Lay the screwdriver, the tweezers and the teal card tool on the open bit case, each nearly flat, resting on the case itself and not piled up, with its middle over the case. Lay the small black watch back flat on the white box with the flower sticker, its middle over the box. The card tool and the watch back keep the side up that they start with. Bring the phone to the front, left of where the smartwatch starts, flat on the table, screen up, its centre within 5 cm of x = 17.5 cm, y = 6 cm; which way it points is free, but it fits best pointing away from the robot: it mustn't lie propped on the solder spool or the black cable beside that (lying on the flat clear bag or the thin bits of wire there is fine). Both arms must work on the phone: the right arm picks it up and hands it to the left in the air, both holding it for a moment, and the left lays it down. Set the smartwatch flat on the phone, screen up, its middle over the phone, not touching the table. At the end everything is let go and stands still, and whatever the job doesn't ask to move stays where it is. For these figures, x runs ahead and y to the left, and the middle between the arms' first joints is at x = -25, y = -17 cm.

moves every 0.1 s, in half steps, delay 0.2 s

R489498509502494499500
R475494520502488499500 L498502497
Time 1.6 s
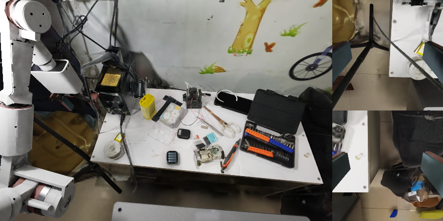C557 R634619298503595530600500490078e643608220 L434616331501600502600499492078e423596269

R452488540503476498500 L498504497
R431484558505464496500
R419480568505458496500
R412478576508454497500
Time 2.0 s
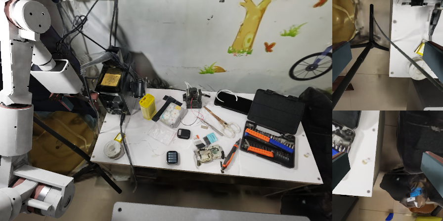C557 R628618304501595532600498503078e642608225 L434616331501600502600499492078e422596269

R412478576508454497500
R409478575506454495500
R409476575506456495500
R412478573506458495500
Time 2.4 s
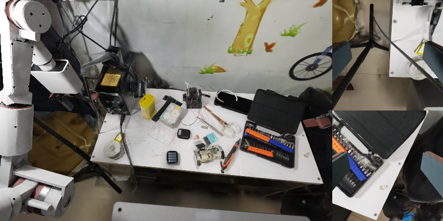C557 R607614322492593536591492540078e638603240 L434616331501600502600500492078e422596269

R411482574506456495500
R409486575506456495500
R413496570506458495500
R414502569506456495500
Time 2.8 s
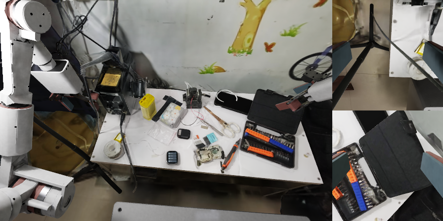C557 R591611336485592536576487564078e633597252 L434616331501600502600500492078e422596269

R423514560505456496500
R429520558505458496500
R452516540503472498500
R469512522502484499500
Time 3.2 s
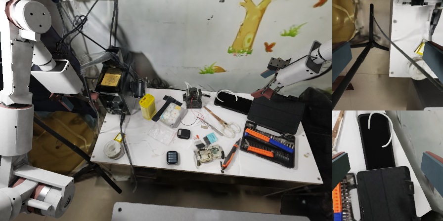C557 R573614352476591534547480586078e628591261 L434616331501600502600500492078e422596269

R482504509500492500500
R491498502
R496496501
R496498498
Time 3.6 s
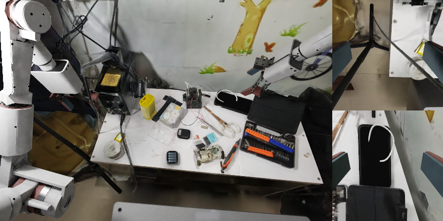C557 R569616355475591533541479589078e626589264 L434616331501600502600500492078e422596269

R496496498
R497496500
hold
hold
hold
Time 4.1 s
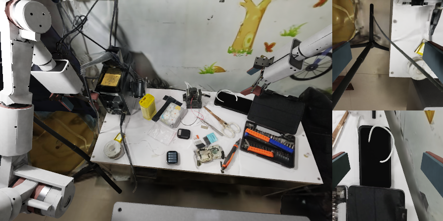C557 R569616355475591533541479589078e626589264 L434616331501600502600500492078e422596269

hold
R499516498499500496500
R498532497498500494500
R497560492495502486500
R497584492492504481500
R495576494495502486500
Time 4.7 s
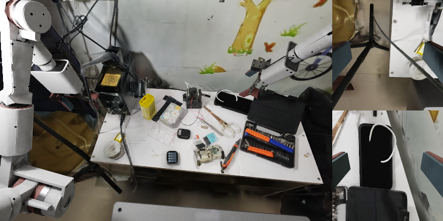C557 R569622355480593531540479589078e624589264 L434616331501600502600500492078e422596269

R498566494497500492500
R499552496
R499540496
R499520498
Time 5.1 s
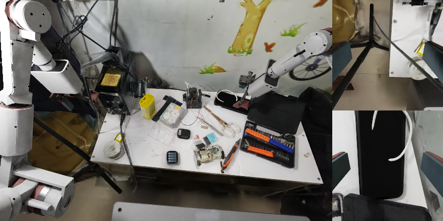C557 R568635354486595529539478589078e622591262 L434616331501600502600500492078e422596269

R502506499
hold
hold
R501508502
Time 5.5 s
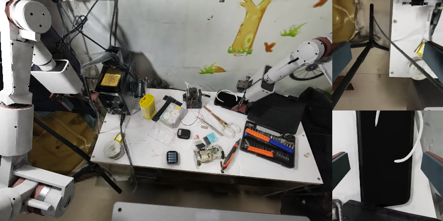C557 R568639353487595529539479589078e622593260 L434616331501600502600500492078e422596269

R502518503
R504524502498502501500
R503526500
R505518506496502501500
R506508511492500503500
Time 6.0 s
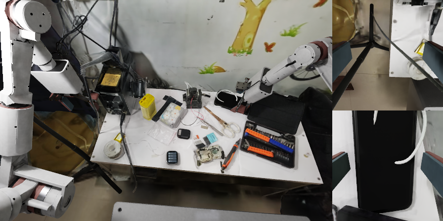C557 R568642354486595529540479589078e622593260 L434616331501600502600500492078e422596269

R503504508483500508500
R501508502476500511500
R500506503477500510500
R501504504483502508500
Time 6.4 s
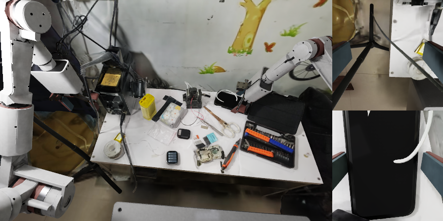C557 R569646355482597517541492591078e620589264 L434616331501600502600500492078e422596269

R500502503492500503484
R498500501498500501484
R500500500500500500488
R500500500500500500489
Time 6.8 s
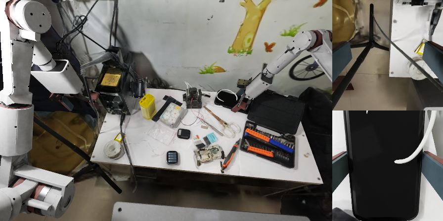C557 R570646356479597510541500591074e619585268 L434616331501600502600500492078e422596269

R500500500500500500489
R500500500500500500489
R489494506503500508490 L502502483497502500500
R476488511505500514490 L501506466496502501500
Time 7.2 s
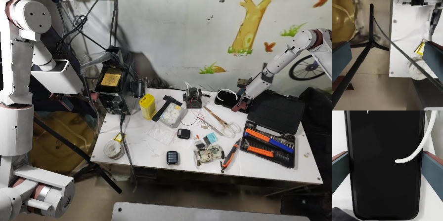C557 R570646355479597510541500591074e619585268 L434616331501600502600500492078e423596269

R468480515508500519490 L502514430491504502500
R462472517509500521490 L504520401484508502500
R479444509506500511490 L513522386481508502500
R494418502 L522520382481508502500
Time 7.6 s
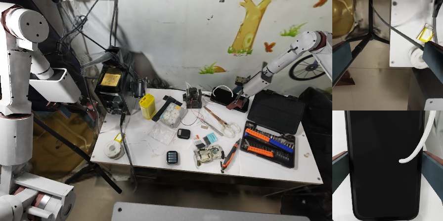C557 R563643358466593514541501591074e619586267 L433618318499600495599500488078e425600263

R494402499 L556512399490522500500
R489396493 L585506417499534498500e735512421
R465430461500476497490 L614496442502536496500e746486423
R442466431502452493490 L638488449502540496500e696472426
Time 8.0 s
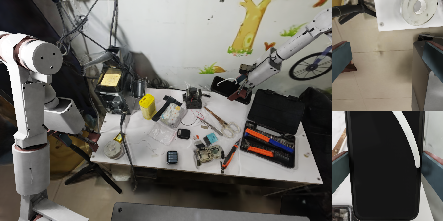C557 R562624357466593514541501591074e618584270 L442621298495599489596502473078e442605251

R431496414503446490490e459506493 L642480471505540494500
R430516410500448490490e452512487 L628474489509540493500
R422520406498446491490 L617466511518544494500
R424520405500446490490 L612458524525546490500
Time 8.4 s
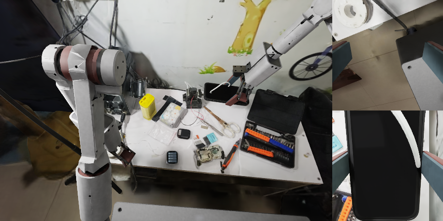C557 R548621340468595503504499600074e612583270 L470617292496600495585500447078e470603242

R430520413500450490490 L608450538530544490500
R433518417501452492490 L601446546531544488500
R452512441501466494490 L601446548533546487500
R469506463500480497490 L599448550533546487500
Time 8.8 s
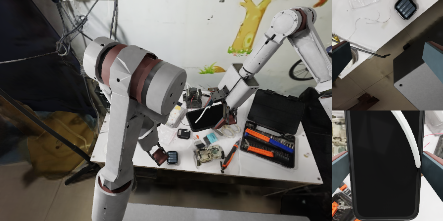C557 R535625324475597492470500595074e605584269 L490609297502599511566507425078e471602244

R487502483500490497490 L581488539526532488500
R498502497 L562528531519520488500
L535544516508510494500e438528498
L514542505e439518512
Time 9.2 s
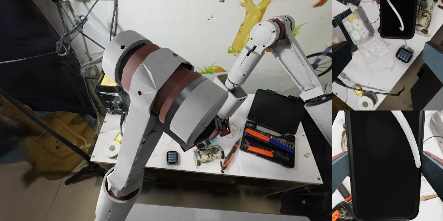C557 R530627317479597489458501591074e601584268 L511603308519593531543521412078e469601247

L501522504
L500506500
hold
hold
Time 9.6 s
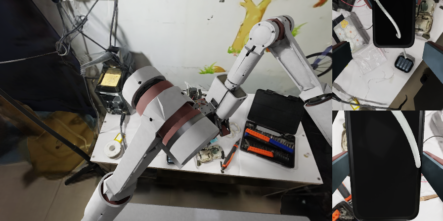C557 R530627317479597489458501591074e601584268 L513610308520593531542520411078e461605247

hold
L504514502503498500500
L508530501504498499500
L511548501e453518491
L514558505e448516498
L509552505
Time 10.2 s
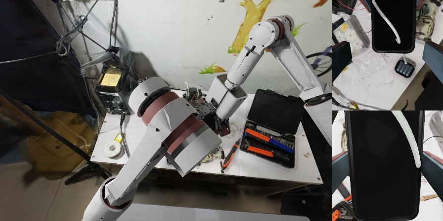C557 R530627317479597489457501590074e601584268 L515615309521592533543522412078e458606245

L508542504
L503528508
L497518512499500498500e477500513
L497512510487500493500e481494525
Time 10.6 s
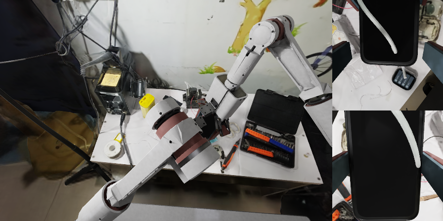C557 R530627317479597489457501590074e601584268 L518623310520592533542523412078e452608245

L496512505477500490500
L498506507479500489500
L498506504479500489500e488490527
L498504501488500494484e475492530
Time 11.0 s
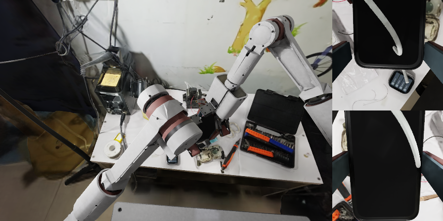C557 R530627317479597489457501590074e601584268 L517626311526594522543510410078e450608247

L496500505500500500484
L498500501500500500488
L500502500500500500489
L500500500500500500489
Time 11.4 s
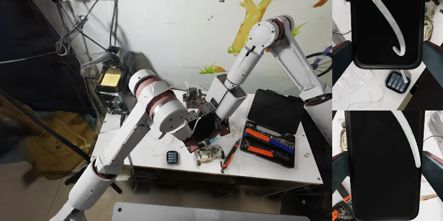C557 R530627317479597489457501590074e601584268 L518626311529594515543501410073e448606251

L498500501500500500489
hold
R500500500500500500514
R500500500500500500506
R500500500500500500505
Le487498513
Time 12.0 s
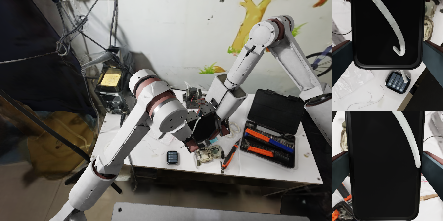C557 R530627317479597489457501590076e601584268 L517627311529594515542501409073e447606251

R504488502 Le481496515
R507476502
R509454505
R513436507
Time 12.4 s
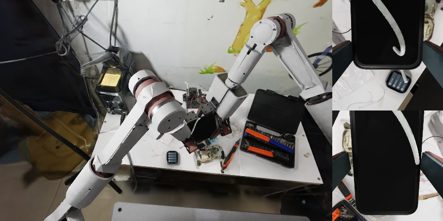C557 R530625317479597489457501590077e601583268 L517627311529595515543501410073e446606252

R512448509 L496502495500492500490e479498512
R506466508 L495502494500484500490e479500506
R502484503 L487504487498466501490
R501496502 L482506483498448501490
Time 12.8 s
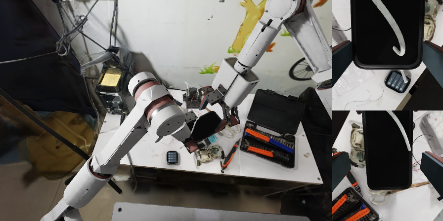C557 R532614318479597489457501590077e601579272 L516627311528595516547501412073e445606252

L482506476500440500490
L481508472499436498490e519514452
L481508472499436498490e520510457
L476508476498436501490
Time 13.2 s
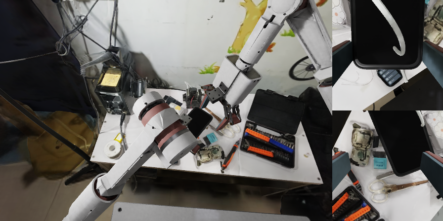C557 R532613318479597489457501590077e601579272 L511628307517595527583501444073e449609243

L477508477499434498490
L478508479499434498490
L474510480497436500490e526498478
L472508484499436498490e521496488
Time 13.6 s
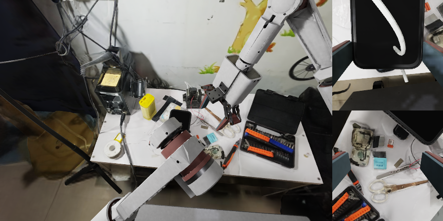C557 R532613318479597489457501590077e601579272 L506629304504595532599501485074e455611235

L438512492500450500490
L408516493500462500490
L413524502501472502490
L435530507500482500490e441512503
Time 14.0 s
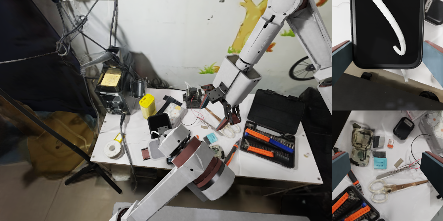C557 R532613318479597489457501590077e601579272 L496631301492595530596499527074e457611230

L462530509500492500490e444508513
L476528511
L489516506
Re494504495 L498504501
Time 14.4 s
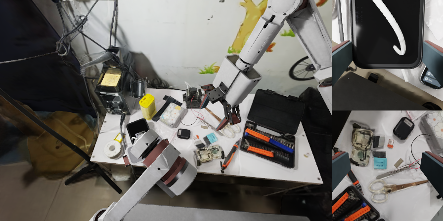C557 R532613318479597489457501590077e601579272 L483638302488595529593500538074e448613227

Re492504493
hold
hold
hold
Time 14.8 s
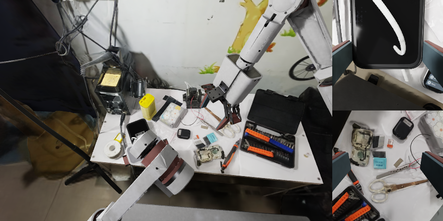C557 R533613318479597489457501590077e600579272 L483639302488595528592500538074e446614227

hold
L500510503
L499518506497502500490
L498526504
L500530503e474504500
L500524500e474502502
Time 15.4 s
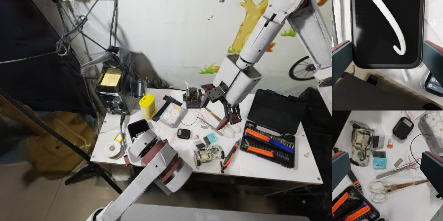C557 R533613318479597489457501590077e600579272 L483641303489595528593500538074e445614227

L497518500
L497508500
hold
hold
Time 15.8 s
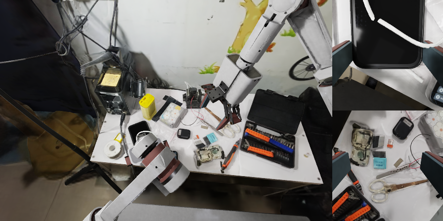C557 R533613318479597489457501590077e600579272 L483645303489595528593500538074e442614227

hold
L500502500500500500514
L500502500500500500505
hold
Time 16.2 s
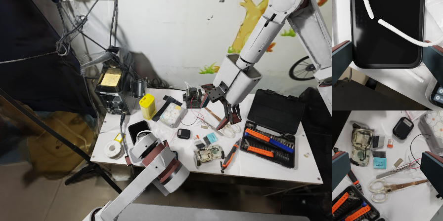C557 R533613318479597489457501590077e600579272 L483645303489595528593500538074e442614227

hold
hold
hold
R500504503500508500460 L502484496
R502508506499516498460 L504468489
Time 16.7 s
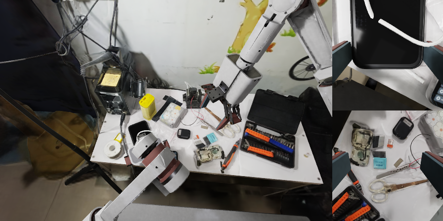C557 R533613318479597489457501590077e600579272 L483645303489595528593500538077e442614227

R507518512498534494460 L506446488495500496500
R508524519498552491474 L509428488488500494500
R508530519499560488490 L508436497485500491500
R509532521499562488500 L505452504485500491500e521482557
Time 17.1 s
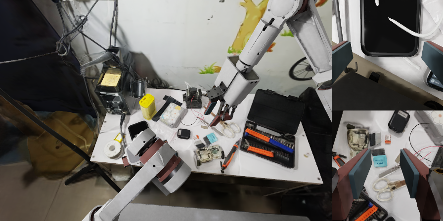C557 R534616321481598494482503598027e599581270 L483636300489597523593501538077e446613232

R507532522497562490500 L504476505492498496500e497490542
R510532523497564490500 L501492504
R509532521499564488500
R509532521499562488500
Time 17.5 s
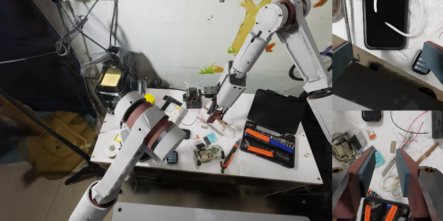C557 R536623326488599501531503595025e595583267 L484629301493598517593500538077e450610240

R505532516497556490500 Le481500512
R504530512498550491500e490492503 Le477500516
R502542509499526496500e506502501
R505556506
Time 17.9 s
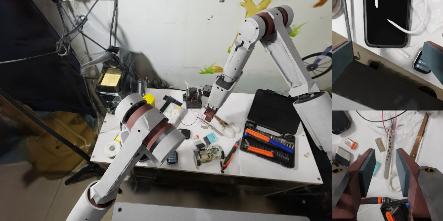C557 R538630330497600502569500572025e591583265 L484630300493598516592501538077e448610240

R504548502
R502538499
R499520498 Le481500512
R500506497 Le483500511
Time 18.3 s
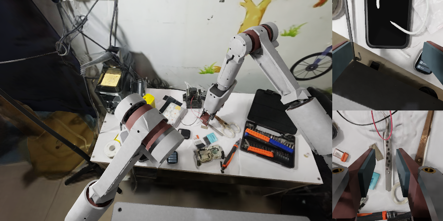C557 R538638331497600503571500571025e591584264 L484630300493598516592500538077e447610241

hold
hold
hold
hold
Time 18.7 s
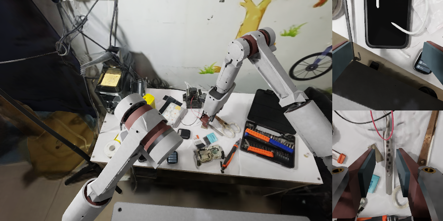C557 R538640331498600502571500570025e591585264 L484630300493598516592500538077e446610242

R506508501
R511516501500498500500
R507518499
R503518500
R500510500
Re509498505
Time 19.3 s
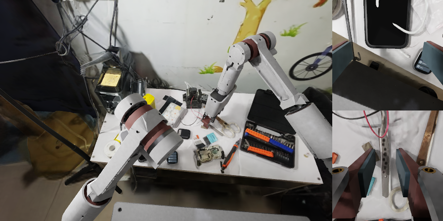C557 R539643331498600503570500571025e593586263 L484630300493598516592500538077e446610243

Re509498505
hold
hold
hold
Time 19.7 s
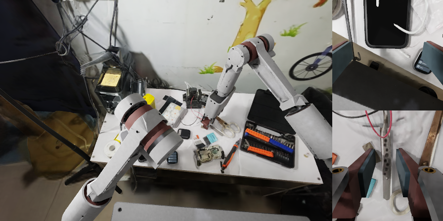C557 R539644331498600502570500572025e593586263 L484630300493598516592500538077e446610243

R500502500500500500476
R500502500500500500476
R500500500500500500486
R500500500500500500492
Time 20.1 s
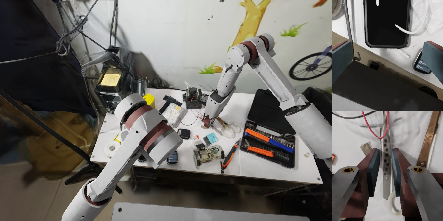C557 R539644331498600503570500571009e594586264 L484630300493598516592500538077e446610243

R500500500500500500494
R500500500500500500495
R500500500500500500495
R500498500500500500515
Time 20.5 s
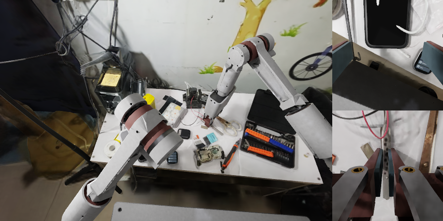C557 R539644331498600503570500571006e594586264 L484630300493598516592500538077e446610243

R500498500500500500514
R500500500500500500512
hold
hold
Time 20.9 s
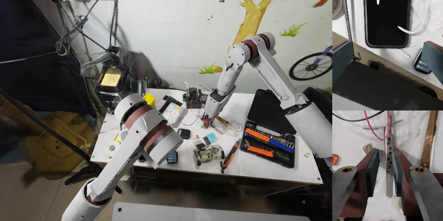C557 R539643331497600503570500571017e594586264 L484630300493598516592500538077e446610243

hold
R502488499
R505478496
R519480492
R535484486
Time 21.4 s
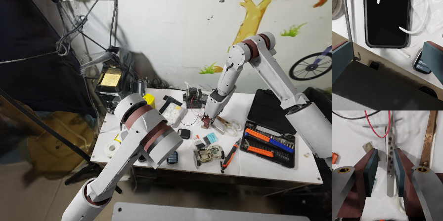C557 R540642330498600502570500571019e595586264 L484630300493598516592500538077e446610243

R525504490
R508520497
R502514499e512502503
Re511498507
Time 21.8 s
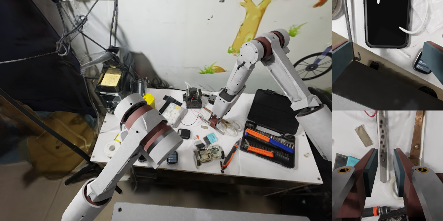C557 R544641329498600503570499571019e597588263 L484630300493598516592500538077e446610243

hold
hold
hold
R498506501
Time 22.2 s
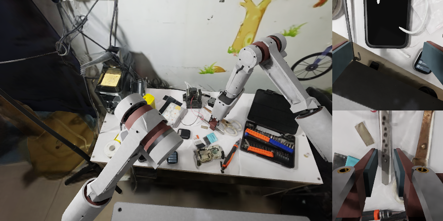C557 R544643328498600502570500571019e599588263 L484630300493598516592500538077e446610243

R498516501
R500512500
hold
hold
hold
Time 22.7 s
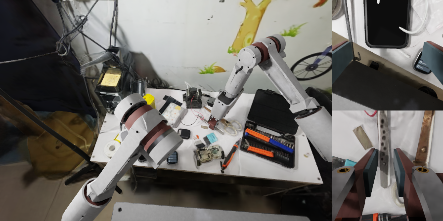C557 R544643329497600503570500571019e599588263 L484630300493598516592500538077e446610243

R499492498
R499482498
R499490498
R497502500
R497508500
R500512500
R500510500e511498504
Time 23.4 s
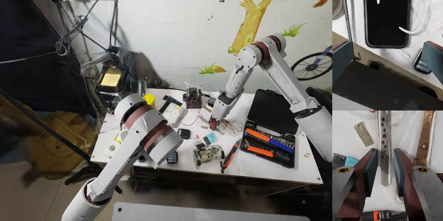C557 R544643329498600502570500571019e599588263 L484630300493598516592500538077e446610243

R500504500e512498506
R503502500
hold
hold
